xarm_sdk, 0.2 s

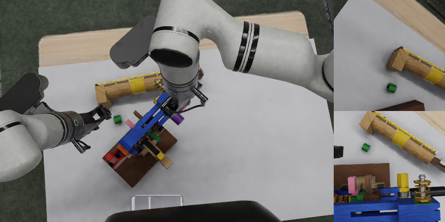R 300 -34 276, -5 -4 -100, 63 -77 0, 18. L 298 146 207, 21 -24 -95, 49 -82 31, 31. Camera 147 14 1018, 19 -2 -98, -11 -99 0
right.set_servo_cartesian([300.5, -34.1, 275.9, -180.0, 4.0, 39.3])
right.set_gripper_position(239)
left.set_servo_cartesian([298.0, 145.8, 207.2, 162.0, -3.1, 32.0])
left.set_gripper_position(415)

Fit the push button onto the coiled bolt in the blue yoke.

right.set_servo_cartesian([300.4, -34.2, 275.9, -180.0, 4.1, 39.3])
right.set_gripper_position(0)
left.set_servo_cartesian([302.0, 146.6, 195.0, 163.7, -0.5, 41.0])
left.set_gripper_position(419)
